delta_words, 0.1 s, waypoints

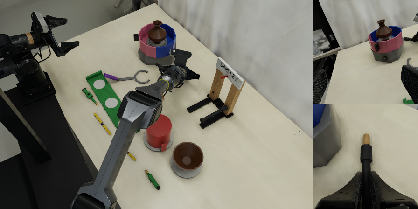R 111 850 763, 20 68 71, 96 1 -28, 11. L -318 657 777, 80 22 56, 50 28 -82, 100. Camera 870, 1 82 57, 100 -1 0

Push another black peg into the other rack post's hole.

R left 10 up 50 near 40 tipnear 3 cw 7 tipright 3 close 11 L right 0 tipaway 0
